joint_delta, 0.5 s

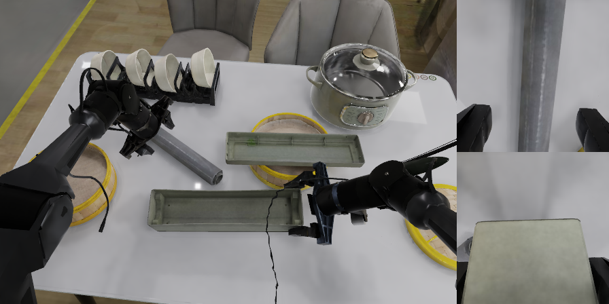R joints 4 100 -60 50 47 63, 331 -120 102, 15 61 -78, -98 -3 -21, 80. L joints -10 125 -108 -6 60 -66, 493 195 116, 33 -15 -93, 77 -53 35, 60. Camera 13 -6 734, 59 4 -81, 7 -100 0

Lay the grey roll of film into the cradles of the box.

R496567482541559484459 L492563469494458514499
